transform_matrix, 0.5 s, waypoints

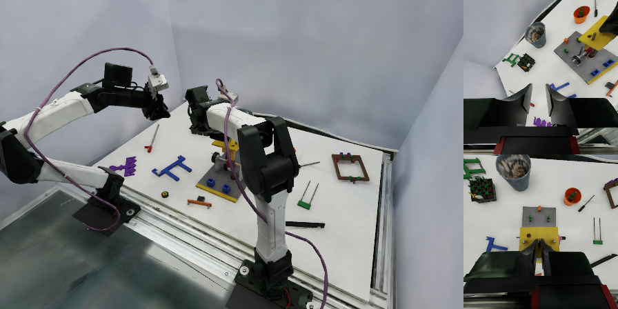R 323 6 199, 83 0 -56, 3 -100 3, 7. L 284 240 266, 83 -39 -41, -54 -76 -36, 32. Camera -290 -340 692, 68 37 -63, 47 -88 -1
right matrix: 0.560 0.027 0.828 0.323 0.041 -0.999 0.005 0.006 0.827 0.031 -0.561 0.199; gripper: 0.007
left matrix: 0.172 -0.536 0.826 0.284 -0.515 -0.764 -0.389 0.240 0.840 -0.359 -0.408 0.266; gripper: 0.032

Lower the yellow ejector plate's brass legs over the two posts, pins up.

right matrix: 0.494 -0.009 0.869 0.333 -0.007 -1.000 -0.007 0.006 0.869 -0.003 -0.494 0.213; gripper: 0.000
left matrix: 0.174 -0.536 0.826 0.284 -0.513 -0.765 -0.389 0.240 0.840 -0.357 -0.408 0.266; gripper: 0.033
